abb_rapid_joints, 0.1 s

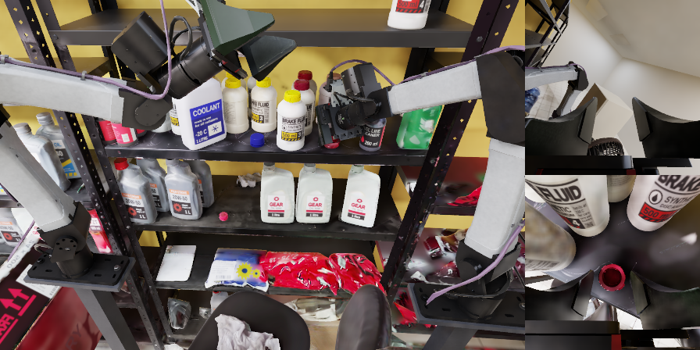R joints 33 100 69 -6 4 3, 407 -145 22, 71 38 -60, 48 -88 1, 64. L joints -68 78 59 54 18 -59, 75 -12 365, 0 -83 55, -69 40 60, 62. Camera -381 -48 460, 80 10 -59, 12 -99 -1
T_ROB_R: MoveAbsJ [33.2,100.0,68.8,-5.7,4.1,2.8], vmax, fine, tool0;
T_ROB_R: g_MoveTo 64.1;
T_ROB_L: MoveAbsJ [-68.4,78.2,59.2,54.4,18.1,-59.1], vmax, fine, tool0;
T_ROB_L: g_MoveTo 61.5;

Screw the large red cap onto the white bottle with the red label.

T_ROB_R: MoveAbsJ [33.3,100.2,69.4,-6.7,4.2,2.8], vmax, fine, tool0;
T_ROB_R: g_MoveTo 22.0;
T_ROB_L: g_MoveTo 61.2;
